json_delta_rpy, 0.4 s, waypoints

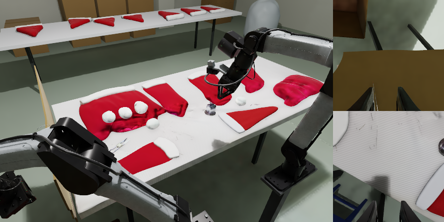R 296 -131 225, 30 19 -93, 50 -86 -1, 24. L 286 567 105, 36 -30 -88, 92 24 30, 24. Camera -230 419 659, 71 -41 -57, -50 -86 0

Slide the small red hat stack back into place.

{"right": {"position": {"x": -0.2, "y": 0.1, "z": 0.2}, "grip": 0.26}, "left": {"position": {"x": 1.9, "y": -1.4, "z": 134.7}, "rotation": {"roll": 29.2, "pitch": 5.3, "yaw": -5.0}}}
